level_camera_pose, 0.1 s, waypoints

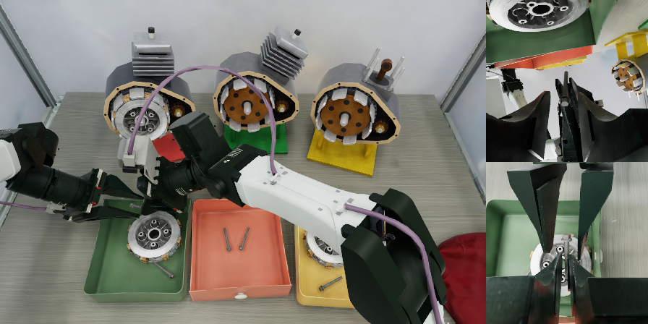R -182 576 330, -88 47 -5, -6 0 100, 4. L -212 577 328, 69 72 7, 10 -20 97, 31. Camera 709, 0 80 60, 100 0 0
R454644332412547495494500600004 L447644332569572507510480597031

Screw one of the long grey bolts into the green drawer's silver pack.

R454644332412547495495501600000 L447643332569572508511479597031
